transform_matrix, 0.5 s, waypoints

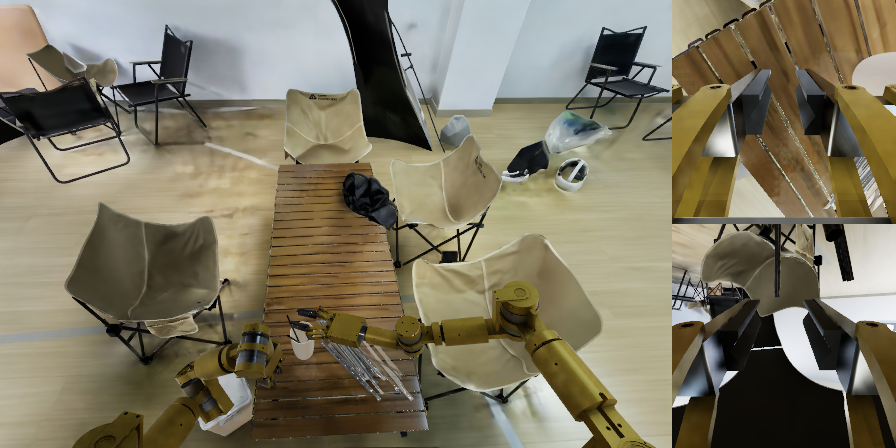R 491 171 241, 37 88 -29, -92 39 0, 35. L 349 239 133, 11 0 -99, 91 -41 10, 20. Camera -76 70 1252, 70 -2 -71, -1 -100 2
right matrix: -0.118 -0.921 0.372 0.491 -0.270 0.390 0.880 0.171 -0.956 0.003 -0.295 0.241; gripper: 0.035
left matrix: 0.406 0.907 0.111 0.349 0.913 -0.408 0.002 0.239 0.047 0.100 -0.994 0.133; gripper: 0.020

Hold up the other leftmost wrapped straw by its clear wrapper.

right matrix: -0.118 -0.921 0.370 0.493 -0.272 0.389 0.880 0.170 -0.955 0.004 -0.296 0.265; gripper: 0.036
left matrix: 0.407 0.907 0.112 0.349 0.912 -0.410 0.001 0.238 0.047 0.102 -0.994 0.133; gripper: 0.022
